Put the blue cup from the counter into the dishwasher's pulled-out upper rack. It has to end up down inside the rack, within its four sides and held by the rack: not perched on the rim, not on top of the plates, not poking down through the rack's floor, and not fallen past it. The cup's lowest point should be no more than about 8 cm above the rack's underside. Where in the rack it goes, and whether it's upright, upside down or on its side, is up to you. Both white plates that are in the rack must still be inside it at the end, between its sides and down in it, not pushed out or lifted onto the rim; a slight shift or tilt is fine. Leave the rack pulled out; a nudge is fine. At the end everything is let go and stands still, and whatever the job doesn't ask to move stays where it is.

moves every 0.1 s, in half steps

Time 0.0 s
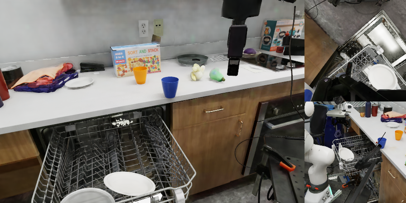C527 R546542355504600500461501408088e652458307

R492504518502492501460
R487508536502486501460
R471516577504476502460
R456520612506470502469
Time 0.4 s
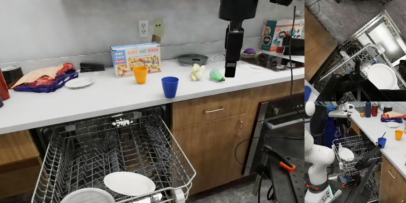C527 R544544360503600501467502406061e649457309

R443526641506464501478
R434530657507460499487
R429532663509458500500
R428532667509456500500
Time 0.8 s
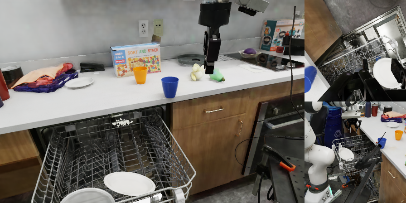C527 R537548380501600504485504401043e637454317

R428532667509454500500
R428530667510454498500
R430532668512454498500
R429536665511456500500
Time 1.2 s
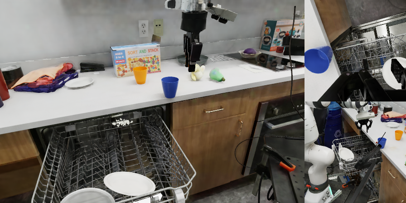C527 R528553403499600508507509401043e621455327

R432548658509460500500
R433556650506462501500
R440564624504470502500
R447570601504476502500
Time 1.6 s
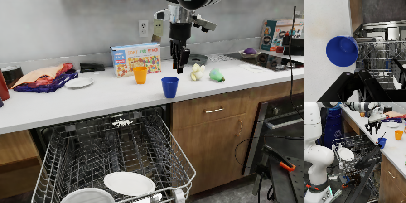C527 R521561422498599511523512403043e606459336

R462560568504484502500
R470548544503490503500
R481526524501494503500
R487508516500496504500
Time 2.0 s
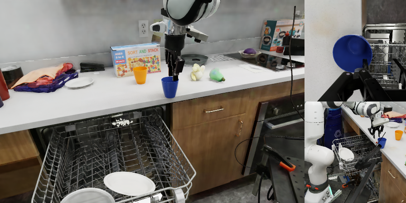C527 R518570428499599512528512405043e599463340

R488496512500496504500
R491492511500496504500
R491494511
R493496510
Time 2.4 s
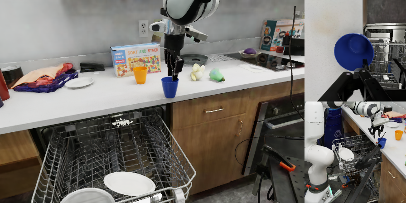C527 R517569428498599512528512405043e598463340

R494498508
R495500507
R497500503
hold
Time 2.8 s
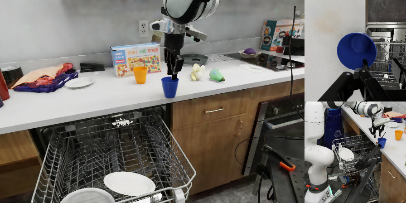C527 R517569429497599512529513405043e598463341

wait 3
R505512498
R512526497
R512542498
R513554499
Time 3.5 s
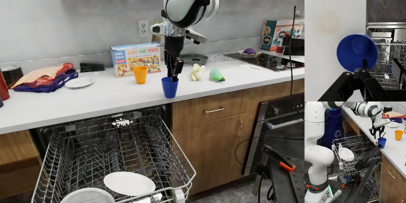C527 R517572430496599512529513405043e597464342

R512554498
R507552499
R505542498
R503534497
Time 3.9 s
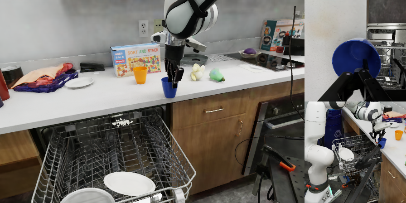C527 R518579431497599512529513405043e595466343

R504524495
R505516493
R507510494501500503460
R508504492501500503460
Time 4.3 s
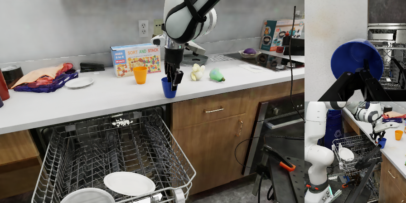C527 R517582431496599513529513405036e593467344

R508502491499500502460
R508502491500500500469
R508500491500500500478
R507500490500500500487
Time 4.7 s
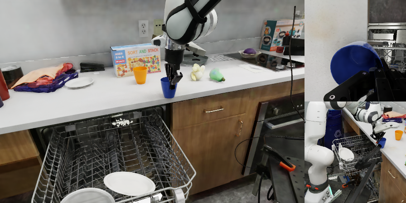C527 R517582431496599513529513405004e593467344

R506498492
R506498492
R506498492
R507498494
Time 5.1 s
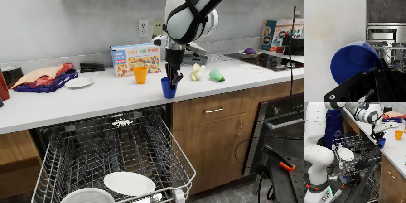C527 R518582430496599513529513405004e594466344

R505498498
hold
hold
hold
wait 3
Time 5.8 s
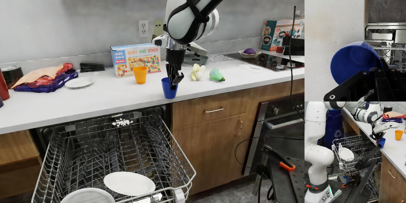C527 R518582430496599512529513405004e594466344

hold
R497480501
R494460498
R476428481
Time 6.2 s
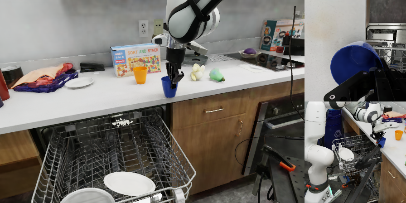C527 R518580430496599513529514405004e595465343

R457400464
R426406435
R401422416
R385460402
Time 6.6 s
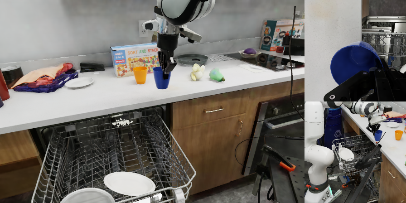C527 R507567421494599513530515406004e597463339

R378490399
R378524404498504495496
R379546413498504495496
R387578425499504493496
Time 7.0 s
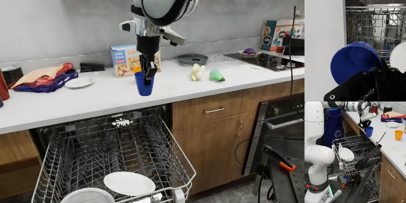C527 R490568404493599512530514406004e591465336

R391600435499504493496
R406624451501504494496
R413642465
R430656481
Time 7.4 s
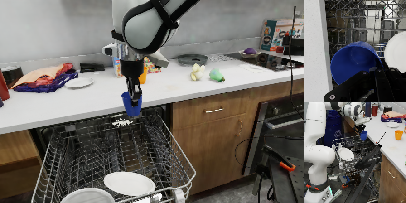C527 R479584394496599511531512406004e580473337

R443664491
R459664500
R467662505
R473642508
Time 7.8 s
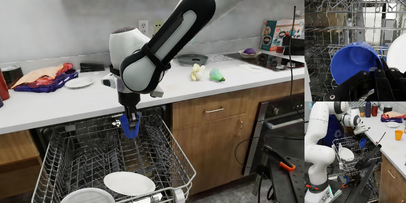C527 R476608392497599511531512406004e570483340

R474624509
R476594509
R477570508
R477542508
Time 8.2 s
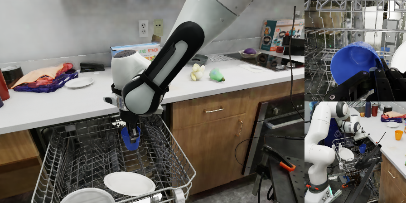C527 R475621392497599512531512406004e565490341

R480524506
R482514507
R484512506
R487514505
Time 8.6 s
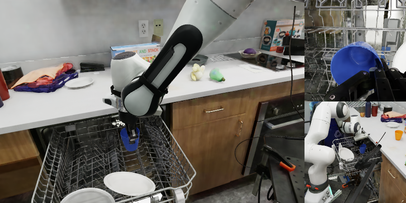C527 R474622392497599512530512406004e564491342

R487514505
R489514504
R492512503
R495508502
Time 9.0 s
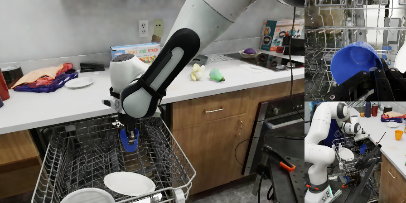C527 R473624393497599512529513405004e563493342

R497502501
hold
R500496500
R500496500
